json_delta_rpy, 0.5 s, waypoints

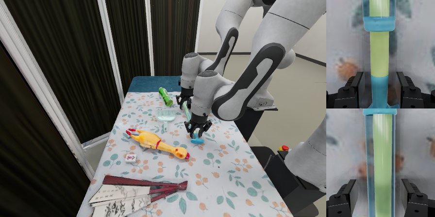R 470 -140 28, 1 1 -100, -99 -13 -1, 44. L 436 94 24, 0 0 -100, -99 -13 0, 33. Camera 580 596 550, 4 -81 -59, -100 -5 0

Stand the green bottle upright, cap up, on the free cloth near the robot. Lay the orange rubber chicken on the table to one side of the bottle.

{"right": {"position": {"x": -1.2, "y": -3.9, "z": -1.4}, "rotation": {"roll": -0.1, "pitch": 0.2, "yaw": 0.1}, "grip": 1.00}, "left": {"position": {"x": 0.7, "y": 1.9, "z": 0.3}, "rotation": {"roll": 0.4, "pitch": 0.0, "yaw": 0.0}, "grip": 0.77}}
